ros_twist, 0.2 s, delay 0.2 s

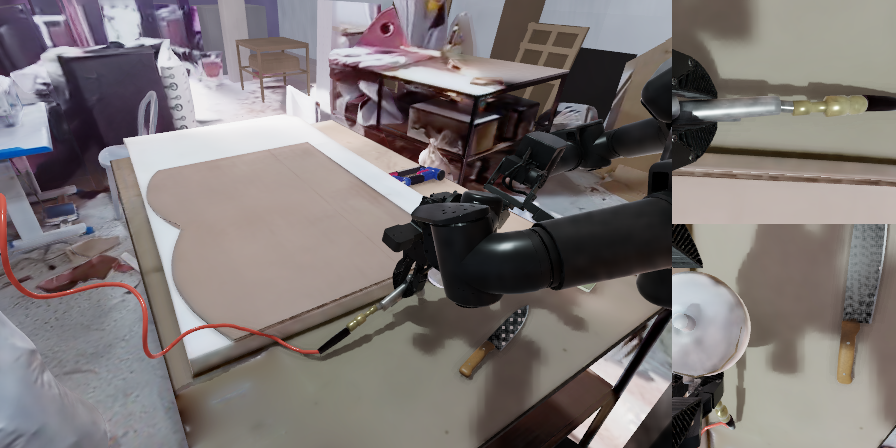R 349 53 148, 24 50 -83, 5 85 53, 105. L 435 158 83, 19 13 -97, 95 -29 15, 21. Camera 129 820 716, 52 -67 -53, -79 -61 0

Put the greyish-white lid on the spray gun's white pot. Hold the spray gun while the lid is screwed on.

right_twist: {linear: {x: -0.028, y: -0.054, z: 0.087}, angular: {x: 0.00, y: 0.00, z: 0.00}}
right_gripper: {position: 0.105}
left_twist: {linear: {x: 0.000, y: 0.000, z: 0.000}, angular: {x: 0.00, y: 0.00, z: 0.00}}
left_gripper: {position: 0.000}
